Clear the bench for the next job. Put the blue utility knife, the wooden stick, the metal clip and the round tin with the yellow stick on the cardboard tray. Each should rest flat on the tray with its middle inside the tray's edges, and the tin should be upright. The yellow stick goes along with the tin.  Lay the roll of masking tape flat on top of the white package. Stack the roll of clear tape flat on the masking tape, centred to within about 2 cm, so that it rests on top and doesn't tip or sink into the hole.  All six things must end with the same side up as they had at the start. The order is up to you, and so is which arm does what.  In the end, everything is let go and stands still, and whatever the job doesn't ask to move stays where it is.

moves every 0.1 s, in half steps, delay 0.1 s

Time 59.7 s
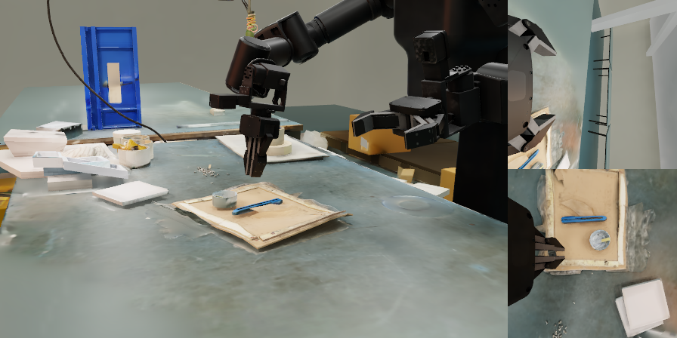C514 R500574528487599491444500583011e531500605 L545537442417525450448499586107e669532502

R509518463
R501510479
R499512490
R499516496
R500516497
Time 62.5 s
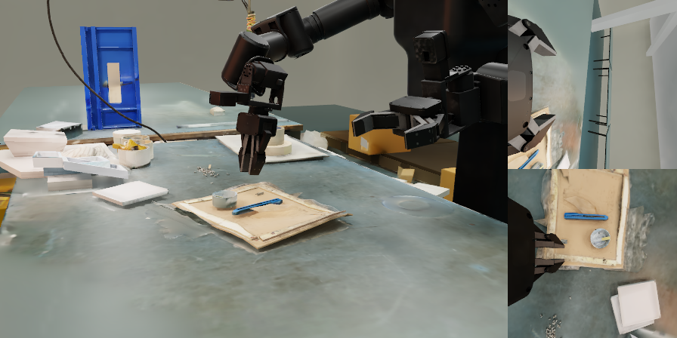C514 R497572534485598487434500575024e527497613 L545537442417525450448499586107e669532502

R471486565491478508500
R470490564491476508500
R471492565493476507500
R471494565491476506500
R471496565490474507500
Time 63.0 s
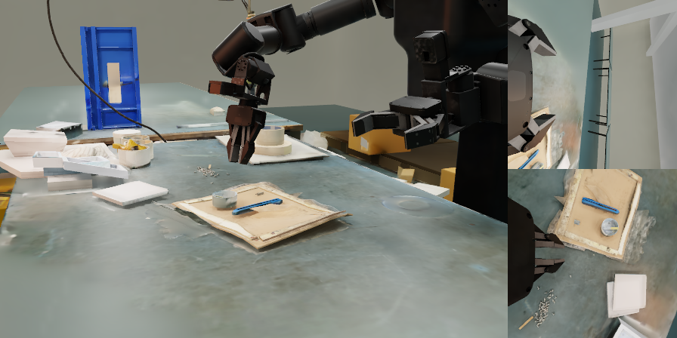C514 R490570550483595475419501559024e525493633 L545537442417525450448499586107e669532502

R473496566490474507500
R476496566491474506500
R473498566491474506500e515488572
R473498566490474507500e520488571
R477500565489476503500
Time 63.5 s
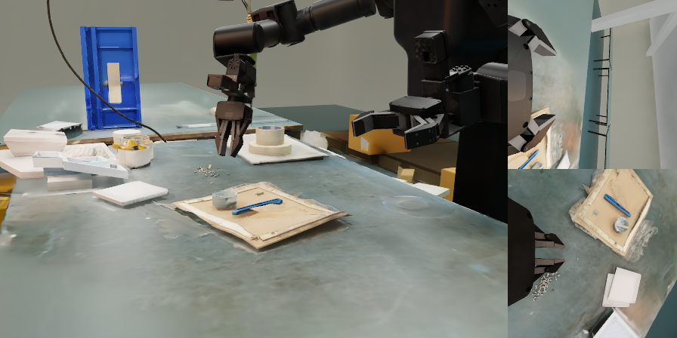C514 R482569567484591462408500538024e527489651 L545537442417525450448499586107e669532502

R479504569490476501500
R474502568490476504500
R474506571490476504500
R476510569490478501500
R471512571492480500500
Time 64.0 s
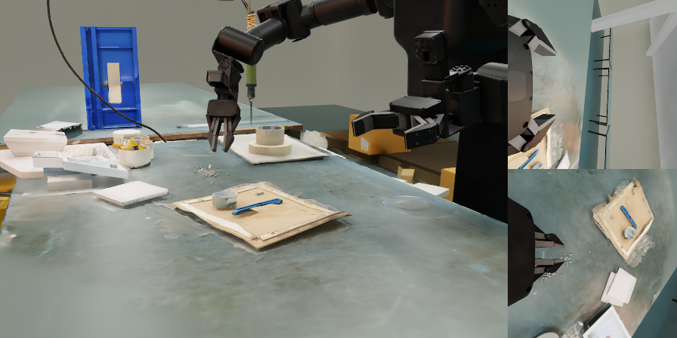C514 R476570583492586450401500516024e532486664 L545537442417525450448499586107e669532502

R483510545497488500500
R486512540497492500500
R487510535494486500500
R483516548496490499500
R490512530e507514504
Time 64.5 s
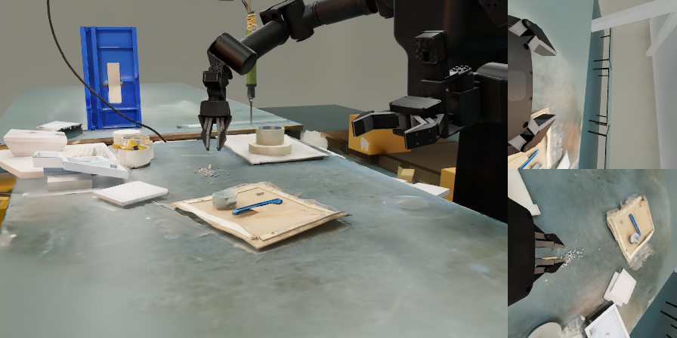C514 R471572593498584445400500504024e534486668 L545537442417525450448499586107e669532502

R493512521499496499505e507516501
R494510517497494500505
R494512520497494500500
R496510513
R496510513499496499500
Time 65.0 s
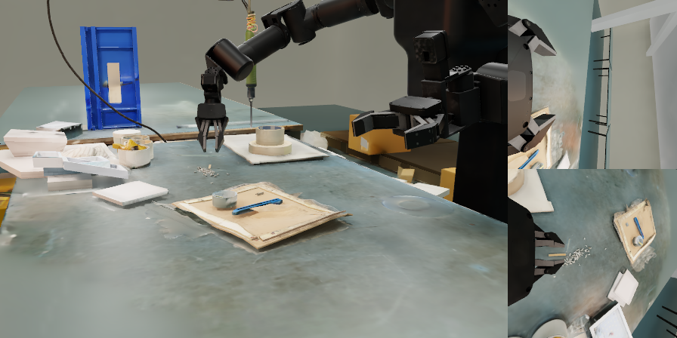C514 R469574598500583444400500500028e535489668 L545537442417525450448499586107e669532502

R497508508
R497508508499496499500
R499508507
R499508507
R501506504
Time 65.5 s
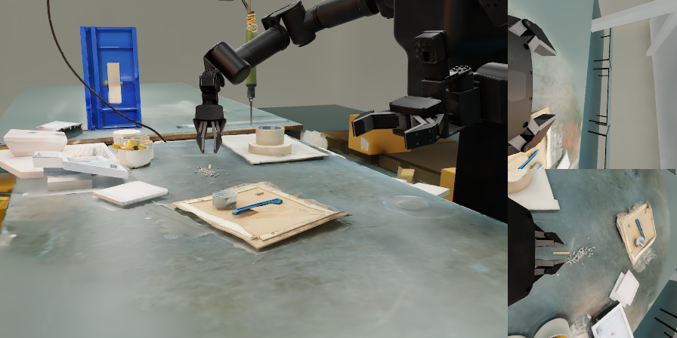C514 R468576601501582443400500498028e535490667 L545537442417525450448499586107e669532502

hold
hold
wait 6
R501514490
R501524482
R503528480
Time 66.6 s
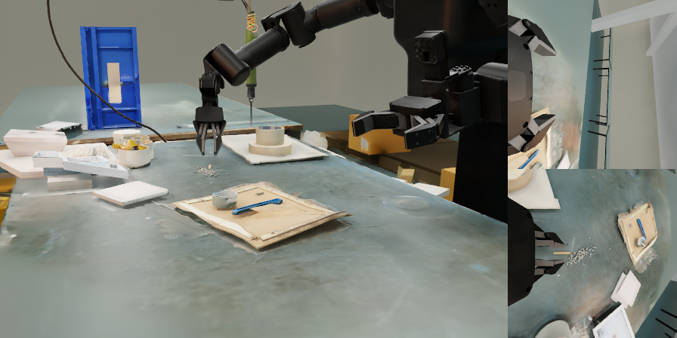C514 R469578599502582443400501497028e535491666 L545537442417525450448499586107e669532502

R501518490
R501514493
R500512492
R500512489
R500512492
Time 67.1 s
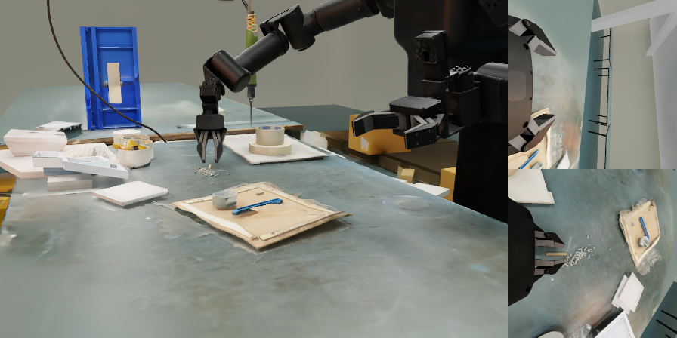C514 R469582596502582443400501497028e534493663 L545537442417525450448499586107e669532502

R499512493
R500512494
R500510494499498501500
R499506496499498501472
R499504499500500500472
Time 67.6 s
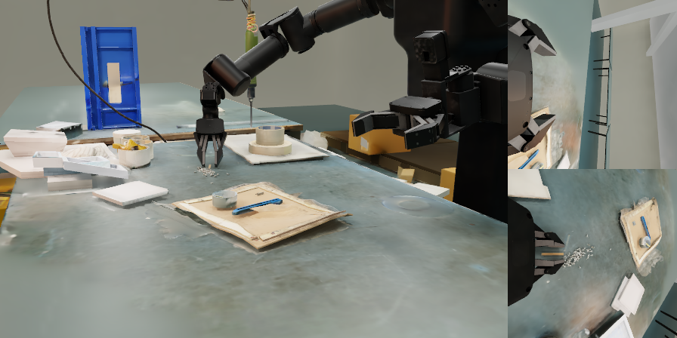C514 R469584595502581442400500496018e534495661 L545537442417525450448499586107e669532502

R500502500503502500482
hold
R500502503
R500502506
R501502504
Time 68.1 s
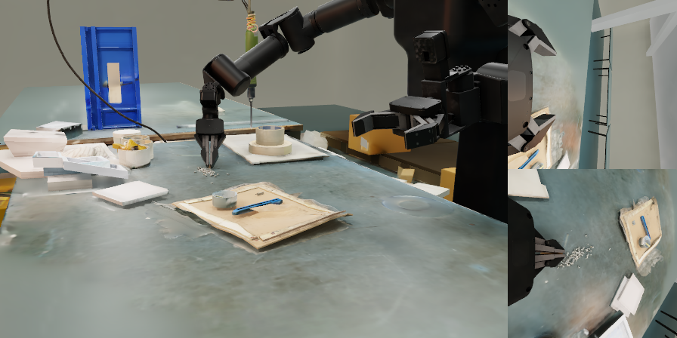C514 R469584594502582443400500497004e533494662 L545537442417525450448499586107e669532502

R500502503
R500502503
R500502503
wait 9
R500472500
R500442500
R501422476496498501497
R503418452494496503497
R513440434494492503497
R514456424494492503497
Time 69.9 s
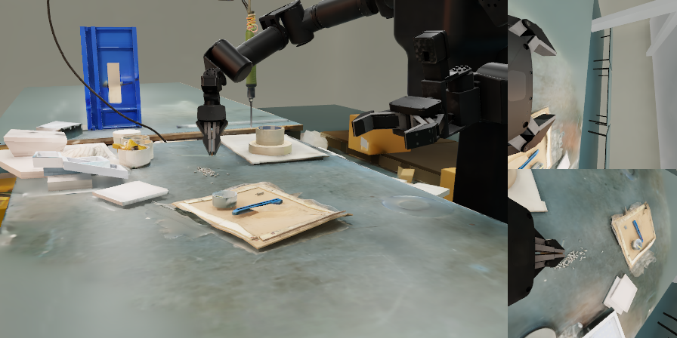C514 R472572590503583444400501495004e533489664 L545537442417525450448499586107e669532502

R520474418496490501497
R522480414496488501497
R521486417496490501497e487518465
R523488418496490501497e489520463
R526488415497488500497
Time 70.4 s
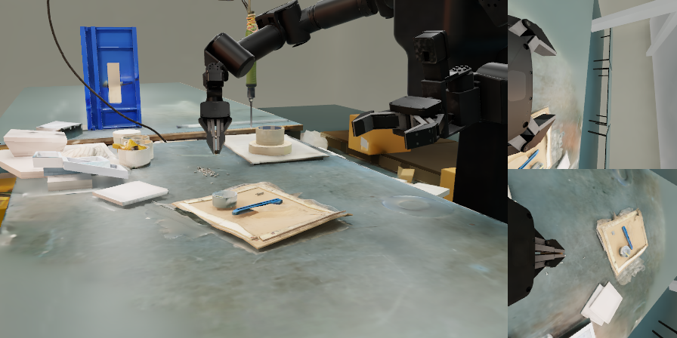C514 R477570573507583444401500488004e530490658 L545537442417525450448499586107e669532502

R526490418497488500497
R521488417496488501497
R520490421496488501497
R521488419496488501497
R521488419497488500497
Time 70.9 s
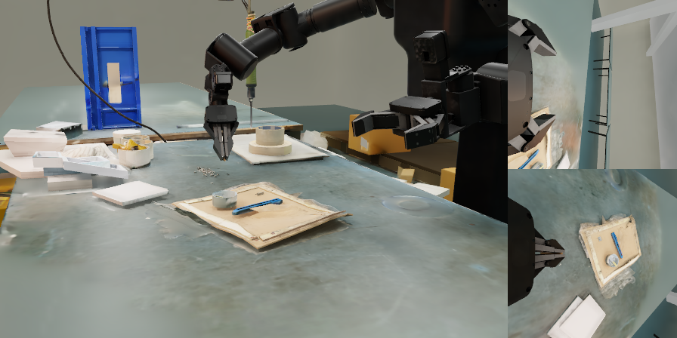C514 R483570555513582445402501479004e527493646 L545537442417525450448499586107e669532502

R523490421497488500497e493518445
R521490419497490500497e496520445
R524490419496490499497
R527490419497488500497
R524490419496490501497
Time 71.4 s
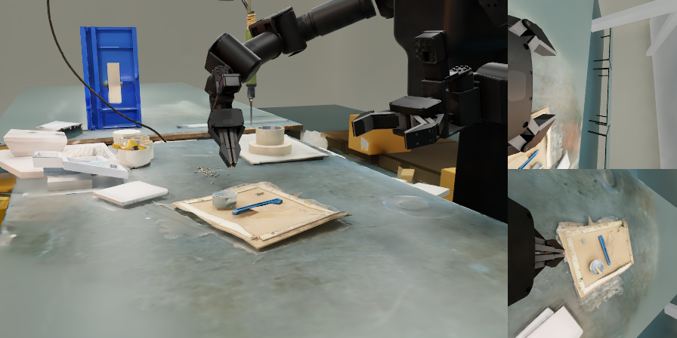C514 R489570537518583447405501470004e526496633 L545537442417525450448499586107e669532502

R524490419496490501497
R521496422497490500497
R523498424497490500497
R514496449497494500497
R510508462497494500497
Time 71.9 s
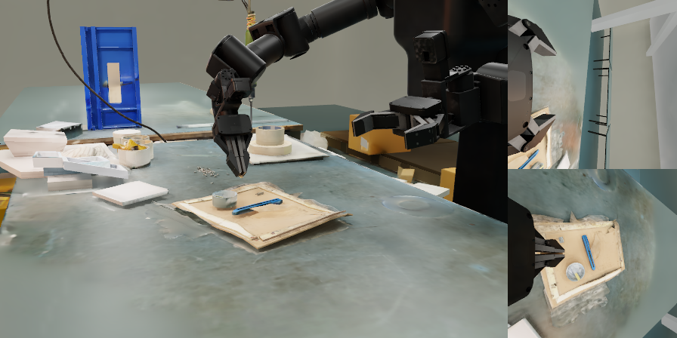C514 R495572521522582448407501463004e527498618 L545537442417525450448499586107e669532502

R507516465497494500497
R514520460497494500497
R510512473
R506512486
R503512492
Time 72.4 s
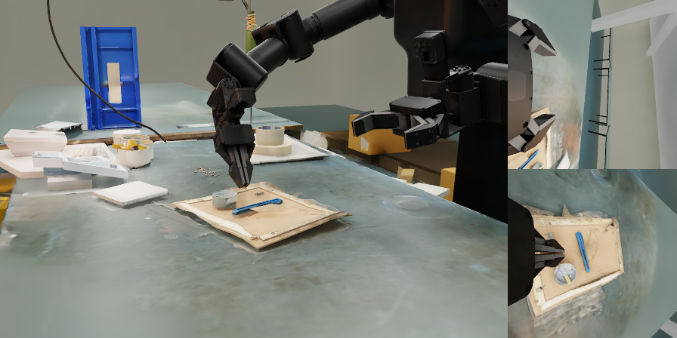C514 R495577516522583448408500461004e529500611 L545537442417525450448499586107e669532502

R506514492
R504510490
R504508490
R503506492
R503506492
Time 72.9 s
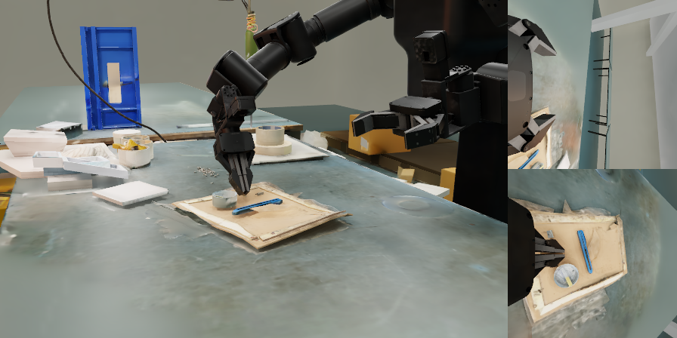C514 R495581516522583448408500461004e530501609 L545537442417525450448499586107e669532502

R504506490
R506504492
R506498492499498499514
R504496493499498499514
R504496493497498500512
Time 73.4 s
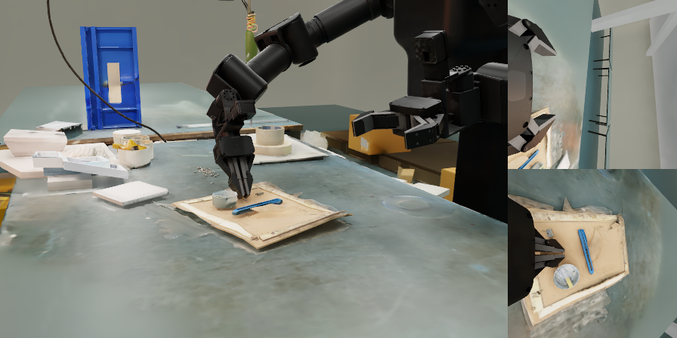C514 R496582516523582448408500460014e531502608 L545537442417525450448499586107e669532502

R503496494
R503496494
R501496496
R501496496
R500498497
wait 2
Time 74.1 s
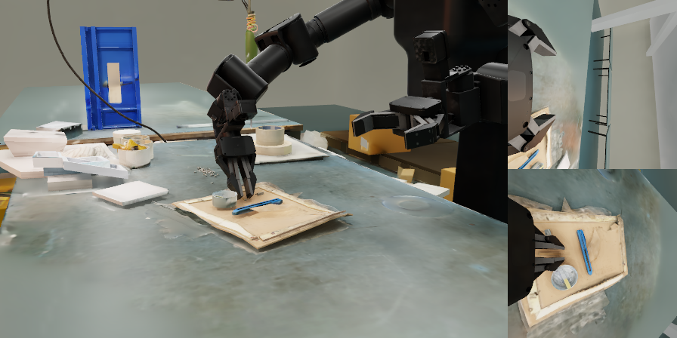C514 R496582515523582448409500460017e530502608 L545537442417525450448499586107e669532502

hold
R497476503
R496454507
R486434520
R482428530
R480434537
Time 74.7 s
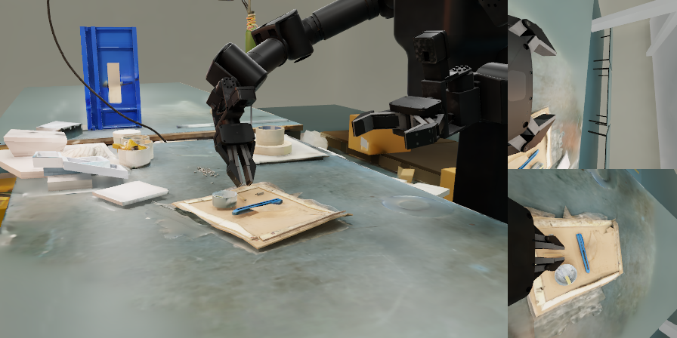C514 R495572519523582448408501460017e527498615 L545537442417525450448499586107e669532502

R480444537
R480452540
R477454540
R484470524
R493486507
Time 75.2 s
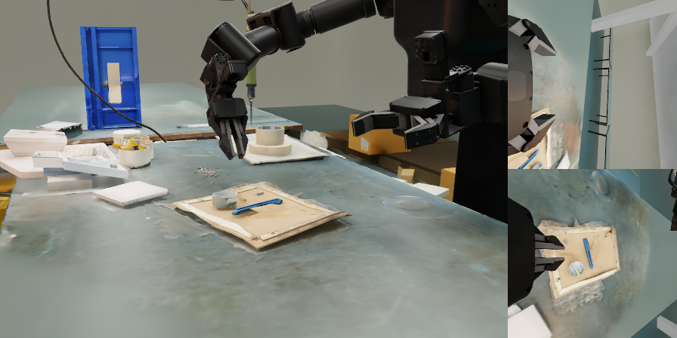C514 R490561528523582447408500460017e524493624 L545537442417525450448499586107e669532502

hold
hold
hold
hold
hold
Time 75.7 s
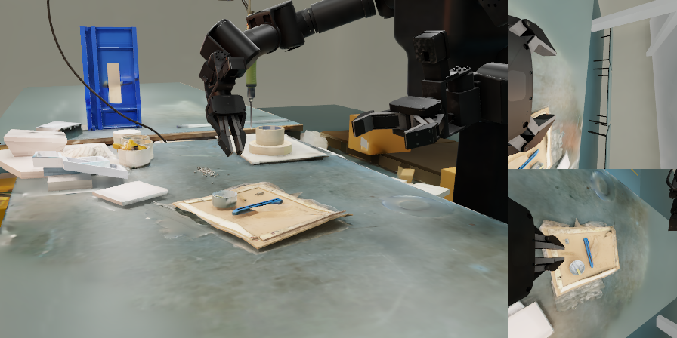C514 R490561528523582447409500460017e524492625 L545537442417525450448499586107e669532502

hold
hold
hold
hold
hold
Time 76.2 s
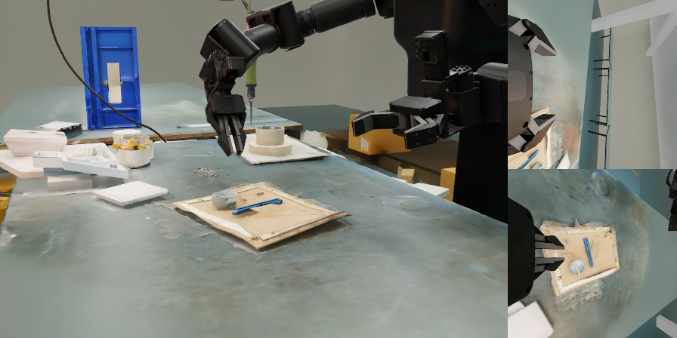C514 R490561528523582447409500460017e524492625 L545537442417525450448499586107e669532502

hold
hold
hold
hold
hold
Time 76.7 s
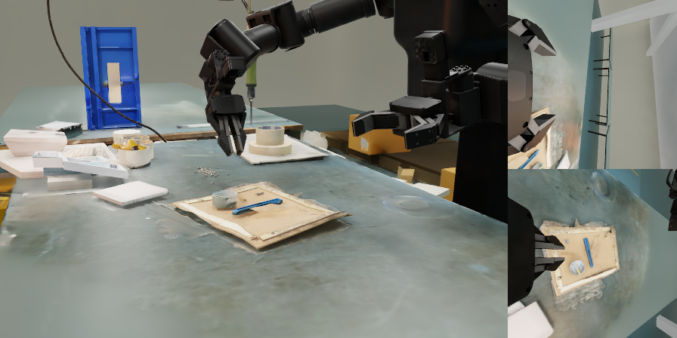C514 R490561528523582447409500460017e524492625 L545537442417525450448499586107e669532502

done
